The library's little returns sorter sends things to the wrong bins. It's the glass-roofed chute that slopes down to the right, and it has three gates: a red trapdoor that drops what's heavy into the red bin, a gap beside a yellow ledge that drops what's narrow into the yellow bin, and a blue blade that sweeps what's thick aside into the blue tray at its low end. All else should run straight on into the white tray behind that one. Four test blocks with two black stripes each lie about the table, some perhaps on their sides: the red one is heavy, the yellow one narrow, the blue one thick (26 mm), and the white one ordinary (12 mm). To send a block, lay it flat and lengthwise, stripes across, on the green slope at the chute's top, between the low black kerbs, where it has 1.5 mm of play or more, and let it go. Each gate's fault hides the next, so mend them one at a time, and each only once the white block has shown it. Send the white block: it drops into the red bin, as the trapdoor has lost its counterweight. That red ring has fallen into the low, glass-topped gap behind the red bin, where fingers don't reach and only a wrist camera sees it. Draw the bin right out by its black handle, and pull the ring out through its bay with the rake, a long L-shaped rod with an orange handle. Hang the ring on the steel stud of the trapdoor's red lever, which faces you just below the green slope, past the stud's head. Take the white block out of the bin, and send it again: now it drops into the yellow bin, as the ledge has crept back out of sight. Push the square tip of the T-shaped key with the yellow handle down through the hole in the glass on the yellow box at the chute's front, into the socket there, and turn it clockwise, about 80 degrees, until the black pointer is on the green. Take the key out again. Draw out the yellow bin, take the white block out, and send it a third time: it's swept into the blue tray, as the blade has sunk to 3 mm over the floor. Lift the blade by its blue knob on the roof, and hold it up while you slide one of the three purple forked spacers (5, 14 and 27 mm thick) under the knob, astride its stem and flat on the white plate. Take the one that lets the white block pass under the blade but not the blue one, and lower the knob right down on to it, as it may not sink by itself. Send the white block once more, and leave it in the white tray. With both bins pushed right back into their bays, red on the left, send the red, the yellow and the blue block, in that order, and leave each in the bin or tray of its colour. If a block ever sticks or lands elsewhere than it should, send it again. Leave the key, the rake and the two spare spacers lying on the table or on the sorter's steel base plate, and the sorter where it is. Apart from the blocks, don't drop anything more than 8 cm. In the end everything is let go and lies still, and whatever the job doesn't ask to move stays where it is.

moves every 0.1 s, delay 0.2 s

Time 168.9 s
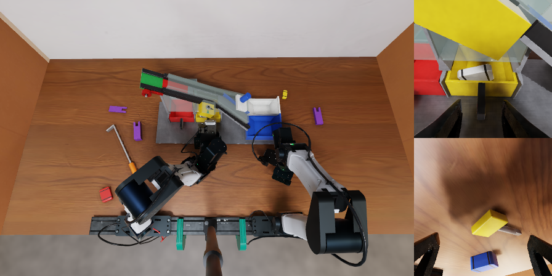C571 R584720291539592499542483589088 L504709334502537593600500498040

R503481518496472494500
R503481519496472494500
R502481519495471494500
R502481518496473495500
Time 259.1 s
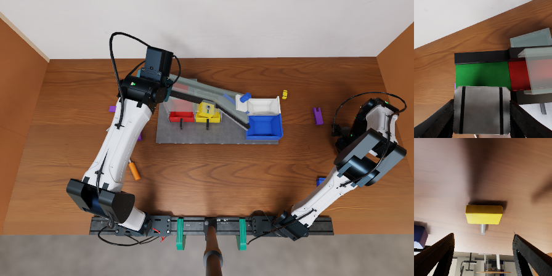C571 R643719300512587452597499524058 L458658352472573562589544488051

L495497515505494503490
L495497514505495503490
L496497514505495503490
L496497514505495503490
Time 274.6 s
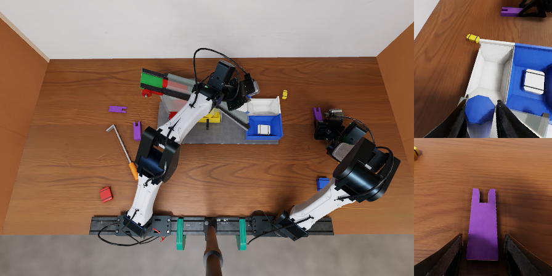C571 R626725346499558582600500501035 L544691356574563524520514403027

R500500500500500499473 L499500499500500500476
R500500500500500500473 L500500498500501500476
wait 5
R499487498 L501498498
R497475496 L502496498
R485466494501500502490 L503493499
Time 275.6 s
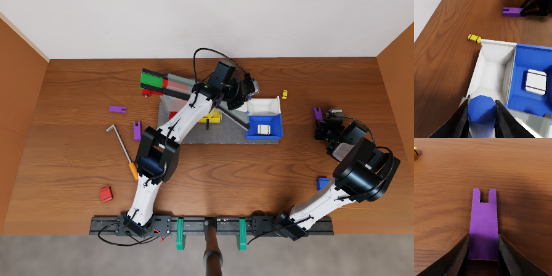C571 R626725346499558582600500501027 L544691356574563525521514403025

R476459494503501502490 L504490499
R475466494503500502490 L504490499
R468476492501500505490 L504490499
R463483489500501507490 L504490499
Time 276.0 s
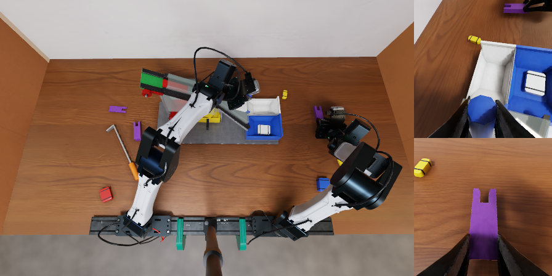C571 R622717344498558581600502502027 L544690356574563525521514403025

R456484487500502508490 L505490499
R455481488501502508490 L504490499
R456480488501503508490 L504491499
R458481488501503508490 L504491499
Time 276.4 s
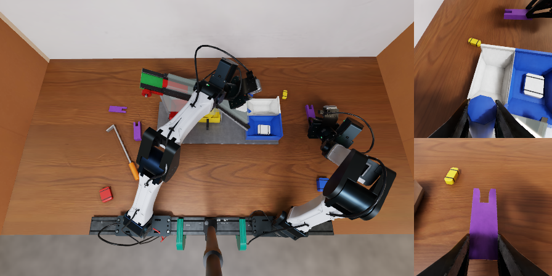C571 R610713342493558581600508502027 L545688356574563525521514403025

R458481488500503509490 L503493499
R458483487500503509490 L502494499
R458484487500503509490 L502495499
R458486486500504509490 L502495499
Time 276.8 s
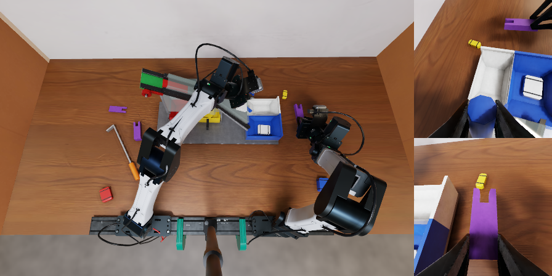C571 R596707340489557581599515503027 L546687356574563525521514403025

R459486486499504509490 L502495499
R460487485499504510490 L502495499
R475491488499504507490 L501496499
R475492488499505507490 L501497499
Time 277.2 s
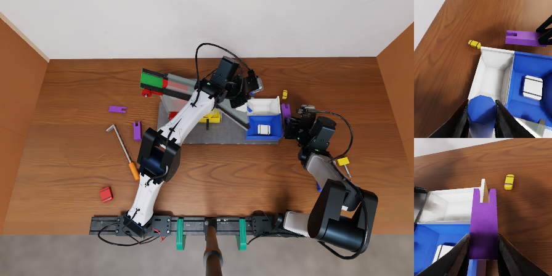C571 R581702338484556581597523503027 L546687356574563525521514403025

R470492487499504507490 L501497500
R462488485499503508490 L501498499
R476491488500504506490 L500498500
R477492489500505506490
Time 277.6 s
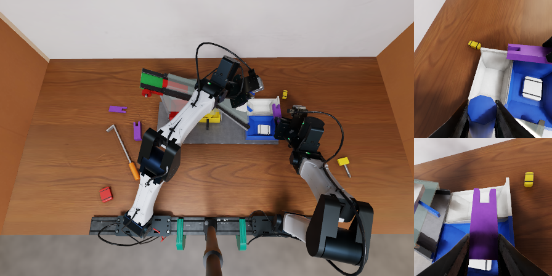C571 R570698336480556581595530502027 L546686356574563525521514403025

R473493487499505507490
R465490486499504508490
R478492488500504506490
R482494490499505506490
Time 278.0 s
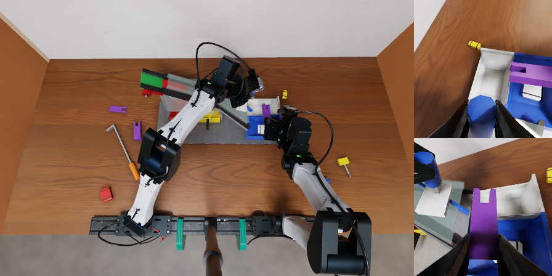C571 R559695334477554581593536503027 L546686356574563525521514403025

R483496490499505505490
R480495490499504505490
R484492492501504505490
R489493494501505504490
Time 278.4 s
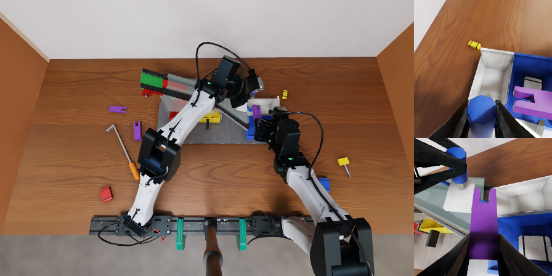C571 R550693332474554580591541502027 L546686356574563525521514403025

R493493495501504503490
R495493497501504502490
R495493499502503502490
R494491501503503502490
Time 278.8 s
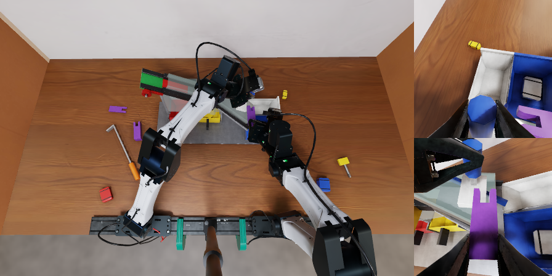C571 R545692331474554580590544499027 L546686356574563525521514403025

R494491502503502502490
R493490503503502502490
R494490504503502502490
R496490504503502502490
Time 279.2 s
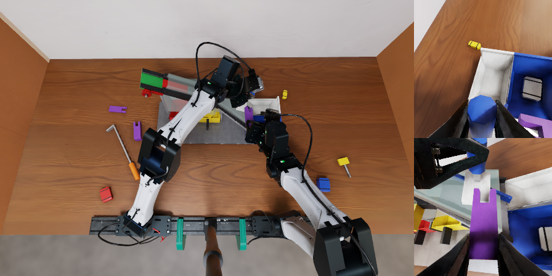C571 R543693330474555580589545498027 L546686356574563525521514403025

R499491504503502501490
R500491504503502501490
R499491504503501501490
R499491504503501501490
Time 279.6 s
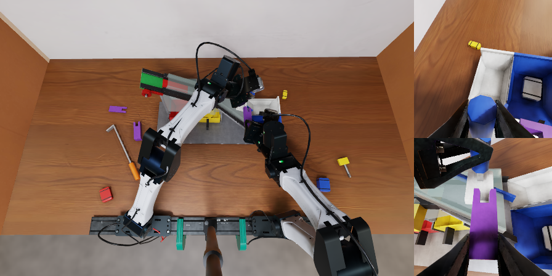C571 R541692330474555580589546498027 L546686356574563525521514403025

R499492503503501501490
R500495501
R500497500
R500498500
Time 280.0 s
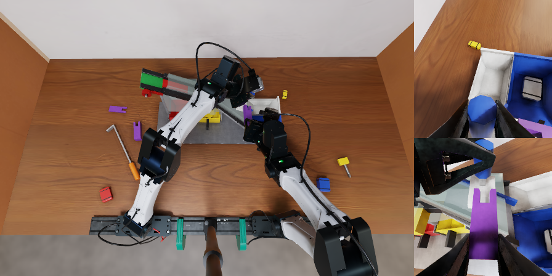C571 R541691331474553581588547498027 L546686356574563525521514403025

R500498500
hold
hold
hold
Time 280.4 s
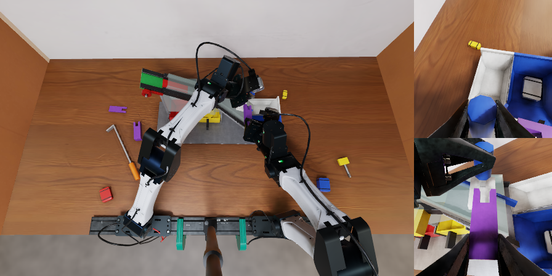C571 R541691332474552581588547498027 L546686356574563525521514403025

R498502504500500499490
R496504508
R497505508
R497509508499500498490
R498509507
R497510508
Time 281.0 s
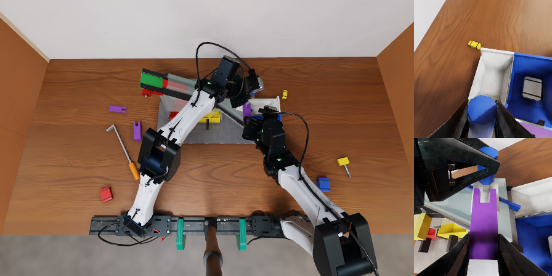C571 R540690333474551582588547498027 L546686356574563525521514403025

R498509507
R497509507
R498509508
R498508507
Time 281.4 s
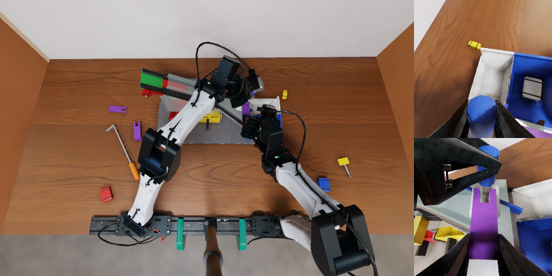C571 R540691336475551582588547498027 L546686356574563525521514403026

R499508504
R500506502
R500505501
R500505501
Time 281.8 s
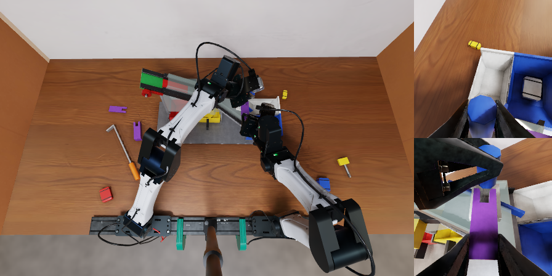C571 R539692337475551582589546498027 L546686356574563525521514403026

R500505501
R500505501
R500504501
hold
hold
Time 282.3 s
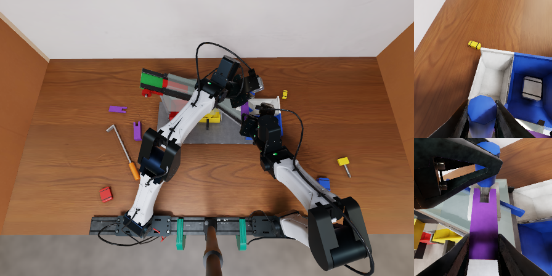C571 R539693337475552582589546498027 L546686356574563525521514403026

hold
hold
R500500502
R500501504
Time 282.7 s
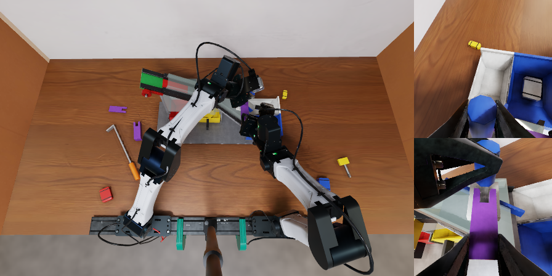C571 R539694338475552582589546498027 L546686356574563525521514403026

R500501506
R500501508
R500501509500500501490
R500501510
R500501508
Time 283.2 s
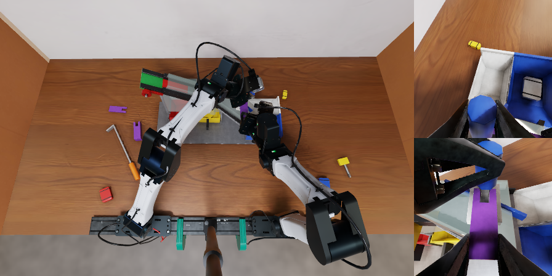C571 R538694340475552582589545498027 L546686356574563525521514403026

R500499509
R500499509
R500500509
R500500506
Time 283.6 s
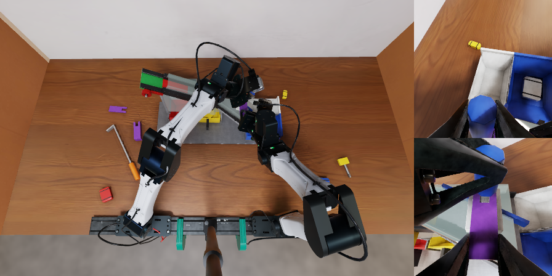C571 R538695342476552582589545497027 L546686356574563525521514403026

R501499503
hold
hold
hold
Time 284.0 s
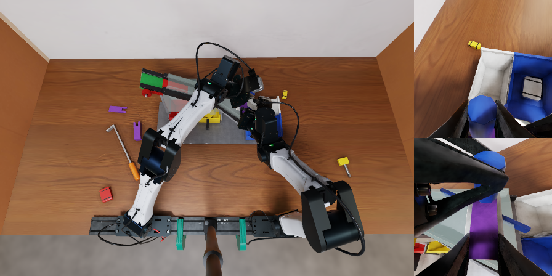C571 R538695344476552582589545497027 L546686356574563525521514403026

L499501500
L498503500
L496506500
L495509499
L496510498
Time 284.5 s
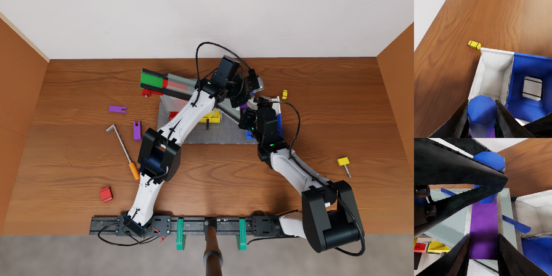C571 R538695344475552582589546498027 L546686356574563525521514403026

L496511498
L495511498
L496510498
L497508497
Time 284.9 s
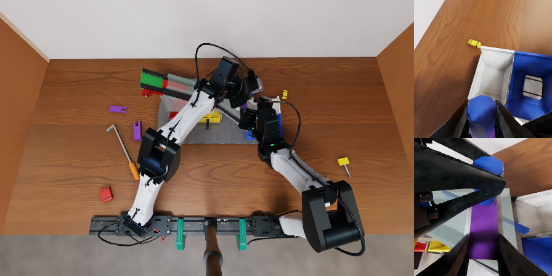C571 R538695344475552581589546498027 L546687356574563525521513403025

L498507497
L498507498
L497507498
L498507498
L498507498
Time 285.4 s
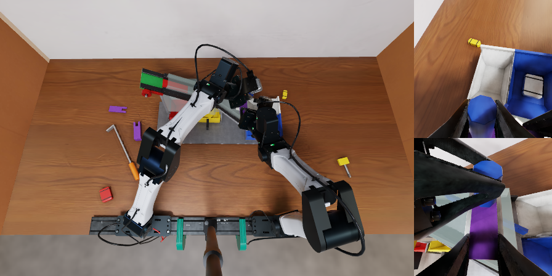C571 R538695344475552581589546498027 L545688356574563524521513403025

L497506498
L497506498
L497506498
L497506498
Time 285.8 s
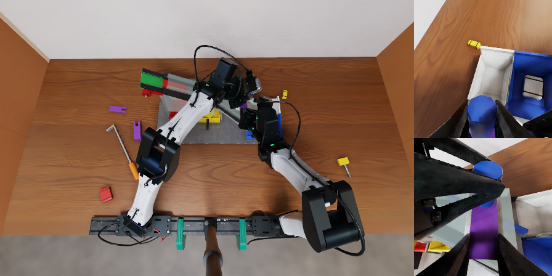C571 R538695344475552581589546498027 L545688356575561524520514403026

L497506499
L497506499
R500500501500500500515 L497506499499500502514
R500500501500500500515 L497506498499500502514
R500500501500500500513 L498506499499500502512
hold
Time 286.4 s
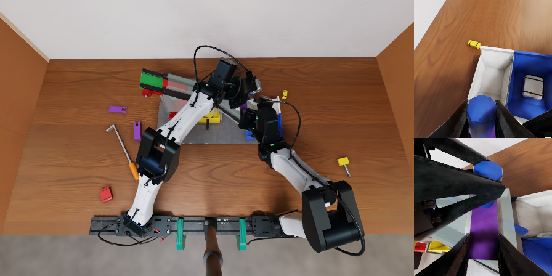C571 R538695344475552581589546498028 L545688356575561524520514403026

L501498501
L500498501
L501498501
L501498501
L501497501
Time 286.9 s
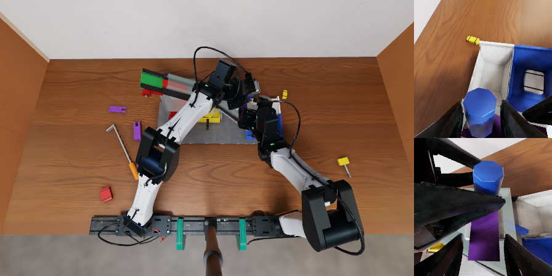C571 R538695344474553581589546498041 L544690356574563524519515403038

L501497501
L502497501
L502498501
L502498500
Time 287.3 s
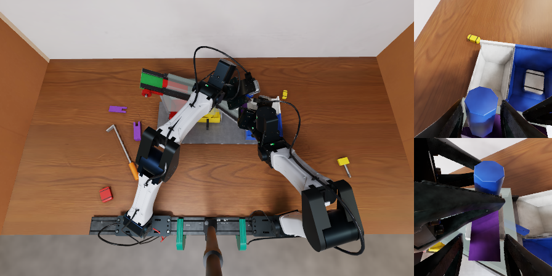C571 R538695345474552581589546499041 L544690356573563524520513403038

L502499500
L502499500
L502499500
R500501498
R500501498
R500501498
R505495487 L496489497
R509489476 L490478494
R519485468499503498500 L489472492501497500500
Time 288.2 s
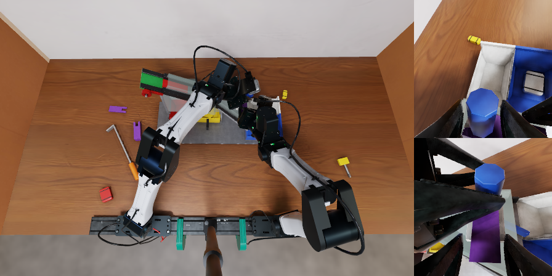C571 R538694345474552581589546499041 L544689356574563524520513403038

R526487466498505497500 L491464493503493499500
R527497469496506495500 L491462492503492499500
R531502472495507494500 L494470490501488500505
R536504472494509492500 L499483488499485501506
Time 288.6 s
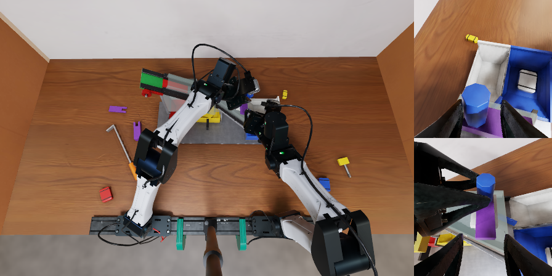C571 R543686337477551583589546496041 L543685354573564524522511403038

R540503472494510491500 L502491487497483502500
R528505480496507493500 L499493492498486502500
R528506480496507492500 L497486494499484502500
R532509476493508492500 L496480494500482502500
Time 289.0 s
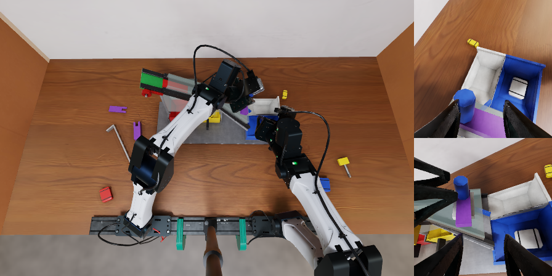C571 R554682329487555583590541487041 L545681349571564529532508405043

R539505472493510491500 L499475491499480502500
R528504480495507493500 L497479492500484501500
R527502481496506492500 L497476494501483501507
R531502479494507492500 L495470495501481501507
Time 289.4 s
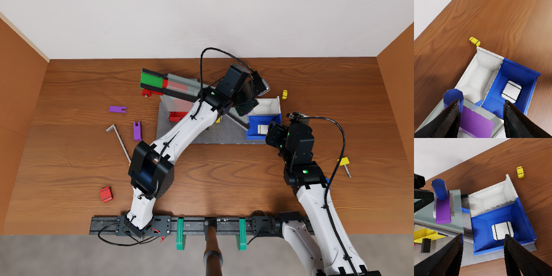C571 R564681322498559581591535476041 L547678346566567535544504410043

R537497476495509491500 L497464492501479501500
R526496484497506493500 L499462496504484499500
R526492485498506493500 L498458497504483498505
R530491482497507492500 L496458496503481499505
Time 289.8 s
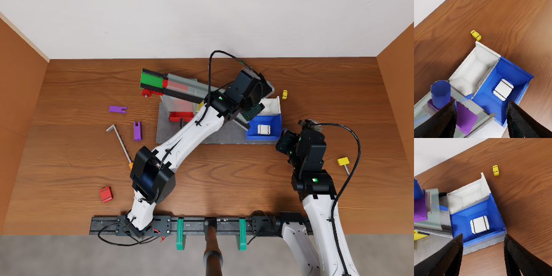C571 R573681315509563577590528467041 L549676341558571539555501416049

R536488478497508491500 L498456494503479499500
R526489485498505493500 L499464498504483499500
R525490485497505493500 L498472499503483499500
R528491482496506492500 L497480500501481501500
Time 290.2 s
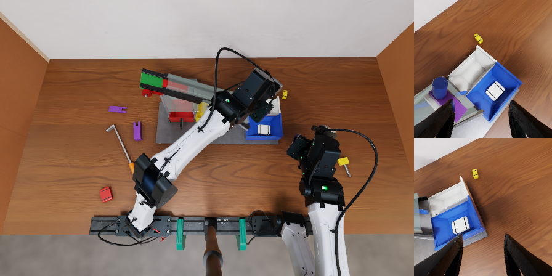C571 R582679309519564574588523458041 L550667337553572544564499424054

R534489478496507492500 L500484498500479502500
R524490485497504493500 L502492501501483501500
R522491485496503493500 L502502503501483502506
R525493482495504493500 L500507504500481503506
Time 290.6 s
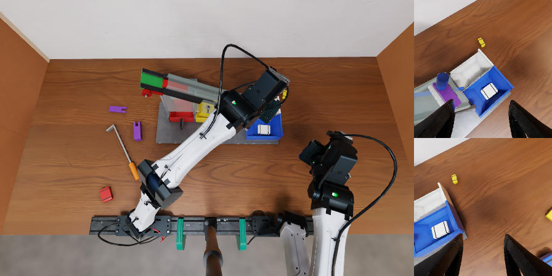C571 R594675303532565570584515448041 L552657333547572551575497434054

R532490478495506493500 L502509502500479503500
R521492485497503495500 L502506503501483502500
R519492486497502495500 L503516505501482501500
R522492483496503495500 L503526507501479502500
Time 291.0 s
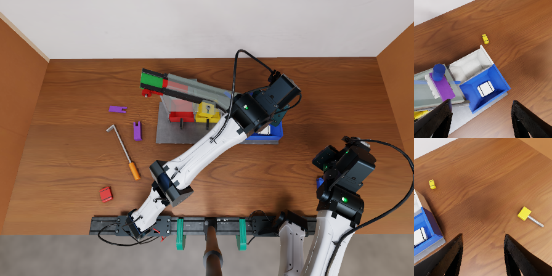C571 R604672296543565563579507439041 L554659330538575553583496445059

R522492484496503495500 L503530506500480503500
R511495492497500497500 L504538506500482503500
R501500499497497499500 L503540509501483502500
R498502501498496500500 L501543509501483503500
